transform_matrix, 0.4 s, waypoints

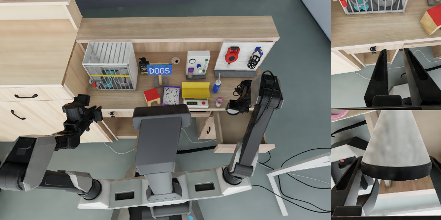R 322 -428 81, 17 2 -98, -31 -95 -8, 74. L 315 266 265, 82 -18 -55, -19 -98 4, 20. Camera -109 -16 997, 46 -3 -89, -10 -100 -2
right matrix: 0.936 -0.306 0.172 0.322 -0.315 -0.949 0.024 -0.428 0.156 -0.077 -0.985 0.081; gripper: 0.074
left matrix: 0.544 -0.189 0.818 0.315 -0.068 -0.981 -0.181 0.266 0.836 0.043 -0.547 0.265; gripper: 0.020

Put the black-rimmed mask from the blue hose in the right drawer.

right matrix: 0.985 -0.137 0.103 0.267 -0.091 -0.927 -0.364 -0.497 0.145 0.350 -0.926 0.016; gripper: 0.032
left matrix: 0.544 -0.189 0.817 0.315 -0.068 -0.981 -0.182 0.266 0.836 0.043 -0.547 0.265
